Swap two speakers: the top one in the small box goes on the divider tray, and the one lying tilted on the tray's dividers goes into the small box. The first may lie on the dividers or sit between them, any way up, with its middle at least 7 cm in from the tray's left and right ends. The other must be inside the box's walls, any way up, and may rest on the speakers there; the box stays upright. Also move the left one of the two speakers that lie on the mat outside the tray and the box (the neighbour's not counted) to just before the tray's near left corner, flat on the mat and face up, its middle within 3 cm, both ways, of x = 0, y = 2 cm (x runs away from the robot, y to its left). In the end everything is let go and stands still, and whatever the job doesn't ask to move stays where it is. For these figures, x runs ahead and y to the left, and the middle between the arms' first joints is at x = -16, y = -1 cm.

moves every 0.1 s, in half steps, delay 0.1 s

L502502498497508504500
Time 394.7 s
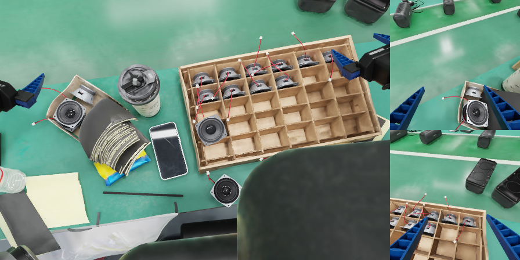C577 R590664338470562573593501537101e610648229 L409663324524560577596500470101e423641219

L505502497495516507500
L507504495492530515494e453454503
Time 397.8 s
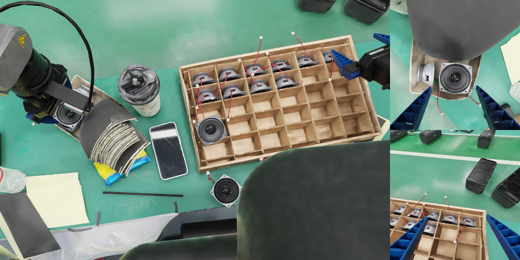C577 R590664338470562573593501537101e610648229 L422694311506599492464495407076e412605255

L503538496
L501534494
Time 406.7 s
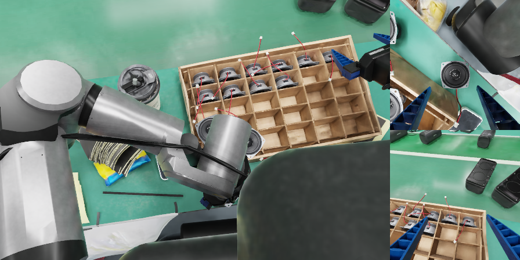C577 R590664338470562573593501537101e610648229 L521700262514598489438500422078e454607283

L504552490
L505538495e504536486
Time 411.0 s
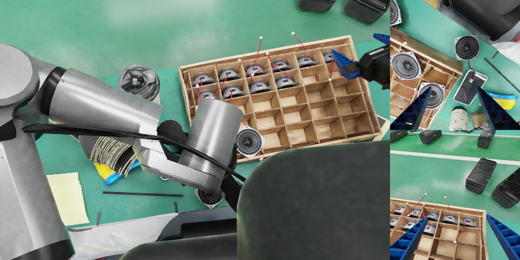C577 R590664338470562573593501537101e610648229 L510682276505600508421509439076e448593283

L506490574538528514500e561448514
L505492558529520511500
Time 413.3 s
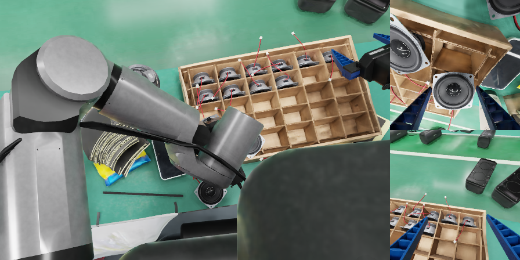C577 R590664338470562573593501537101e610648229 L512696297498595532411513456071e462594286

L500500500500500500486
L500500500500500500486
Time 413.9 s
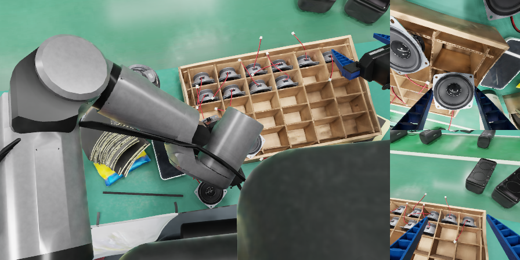C577 R590664338470562573593501537101e610648229 L512695296498595532411513456066e462593286

L491428503498494498490
L475404504496490497490
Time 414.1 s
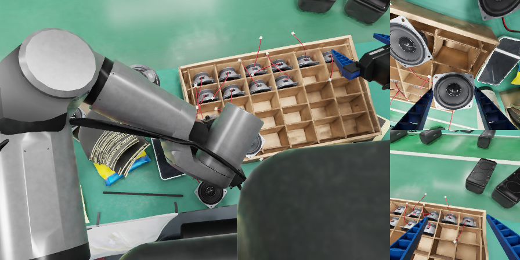C577 R590664338470562573593501537101e610648229 L511689296498595530412512455066e459588286

L462386500495490495490
L424408492493482493490
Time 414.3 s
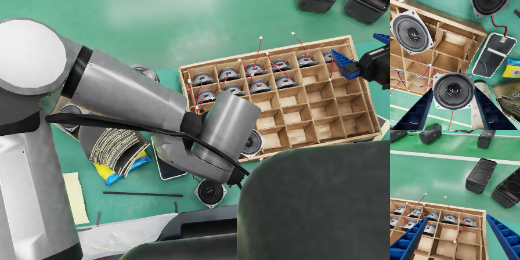C577 R590664338470562573593501537101e610648229 L507679295498596527414512451066e454581285

L396440479489476490490
L378466468485474490490
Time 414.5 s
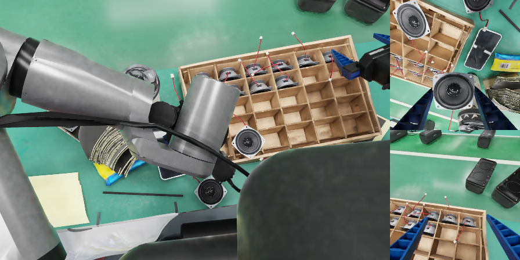C577 R590664338470562573593501537101e610648229 L498670294498597524418513445066e443574280

L374476467487476490490
L370484479487474492490
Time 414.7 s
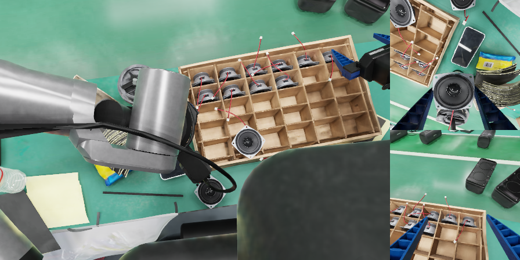C577 R590664338470562573593501537101e610648229 L485667291500598519423513437066e428571271

L368486491485472492490
L368488513483470491490
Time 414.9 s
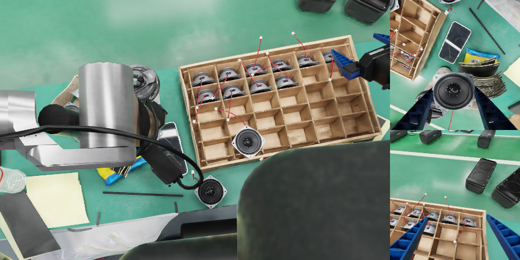C577 R590664338470562573593501537101e610648229 L472666288502599514429511430066e417569259

L368492529484466489490e447508412
L375496549484466489490e470516449
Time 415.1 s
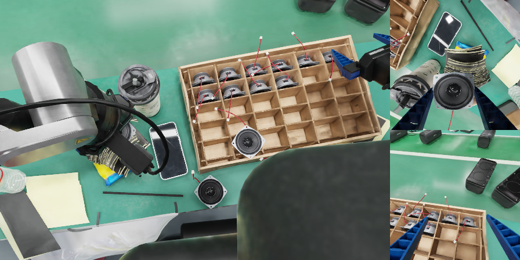C577 R590664338470562573593501537101e610648229 L458665290504600508437508423066e410569249

L379498559483466491490
L383498570485468492490
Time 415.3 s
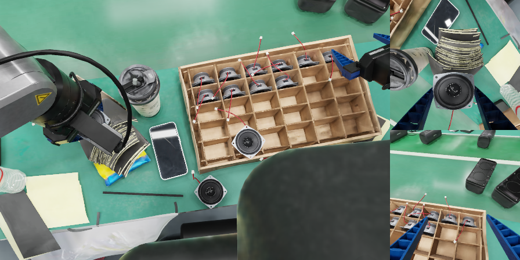C577 R590664338470562573593501537101e610648229 L445664295507600502446505416066e407570245

L387502571484468489490
L405526560487476492490
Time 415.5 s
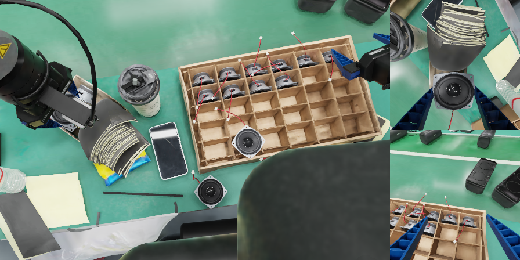C577 R590664338470562573593501537101e610648229 L433664303511599497456502410066e407572247

L423546548492486497490
L453546527496492499490
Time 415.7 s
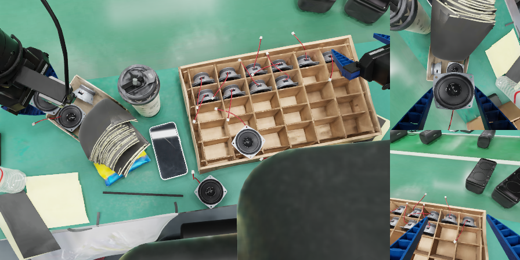C577 R590664338470562573593501537101e610648229 L423667309514599494462500407066e409576252

L475534516
L493518507
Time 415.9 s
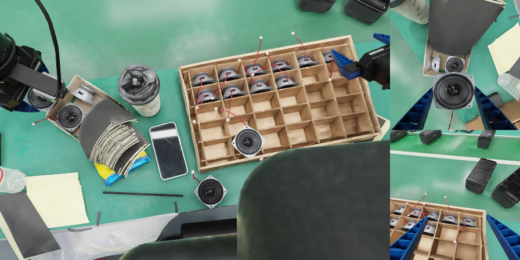C577 R590664338470562573593501537101e610648229 L419672311514599494465499406066e410579255

L500506502
hold
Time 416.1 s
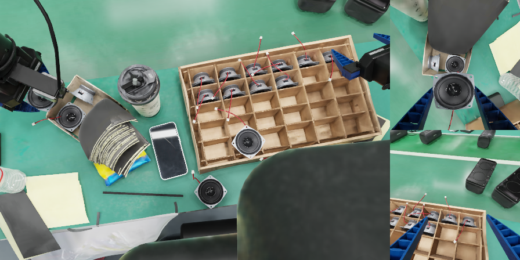C577 R590664338470562573593501537101e610648229 L418673312514599493465499406066e411580256

hold
L504512501
L504526499
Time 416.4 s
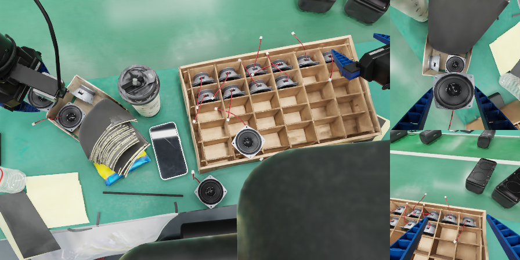C577 R590664338470562573593501537101e610648229 L418674312514599494465499406066e411580256

L505554495498502502490
L505574495
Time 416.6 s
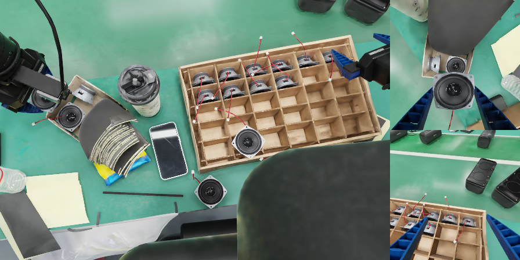C577 R590664338470562573593501537101e610648229 L419677312514599494465499406066e411582257

L508586491
L508588491498500502490
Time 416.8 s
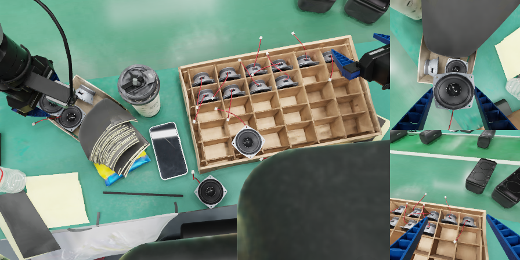C577 R590664338470562573593501537101e610648229 L420685312513599493464499407066e412586259

L506572489
L506554491
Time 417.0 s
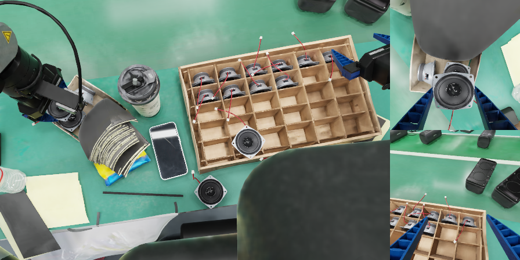C577 R590664338470562573593501537101e610648229 L421694311513599493464498407066e413590260

L503538496
L503530496
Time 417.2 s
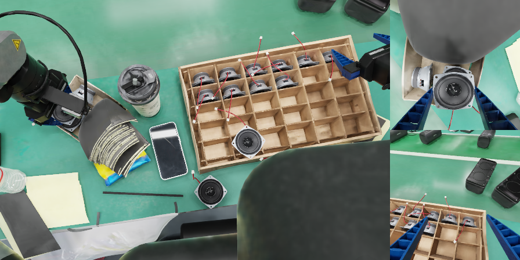C577 R590664338470562573593501537101e610648229 L421699310513599492464498407066e414593261

L500514498
L498504498
